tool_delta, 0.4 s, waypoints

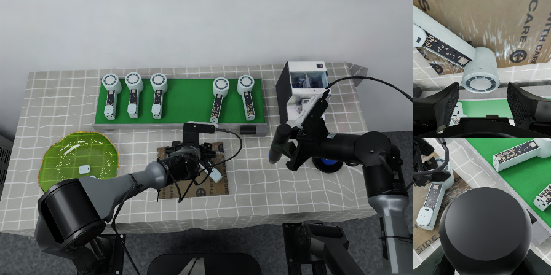R 192 612 247, -57 72 39, 58 2 81, 37. L -31 782 288, 4 86 50, -100 0 8, 67. Camera 857, 1 92 38, 100 -1 0

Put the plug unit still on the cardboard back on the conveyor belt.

R500500500500500500463 L509498516500501500498
